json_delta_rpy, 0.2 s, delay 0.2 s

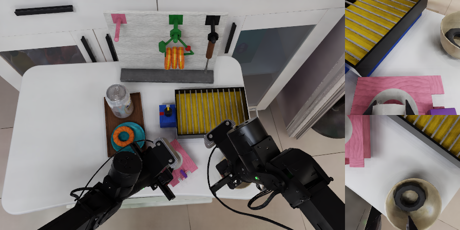R 288 -125 133, 24 15 -96, 58 -82 2, 25. L 316 12 66, 50 -68 -54, -80 -60 0, 27. Camera 158 12 761, 38 0 -93, 1 -100 0

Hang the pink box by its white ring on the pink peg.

{"left": {"position": {"x": 7.5, "y": 11.8, "z": 24.8}, "rotation": {"roll": 0.1, "pitch": 0.3, "yaw": 4.1}, "grip": 0.00}}
